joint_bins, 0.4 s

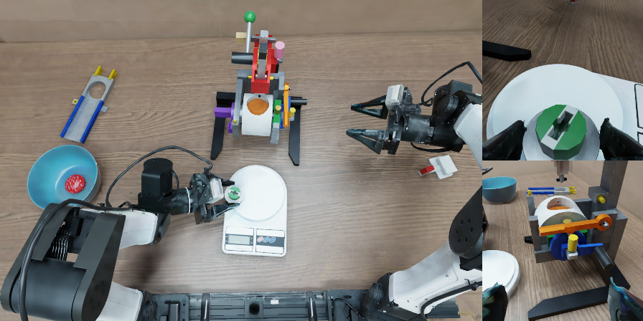R joints -19 108 75 -61 -75 -93, 370 -214 200, 30 92 -25, 95 -31 -1, 59. L joints -11 99 20 36 61 37, 249 52 76, 18 -93 -33, -98 -20 2, 47. Camera 65 26 792, 35 0 -94, -3 -100 -1

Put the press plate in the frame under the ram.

128 128 128 128 128 128 167 127 128 128 127 128 128 8
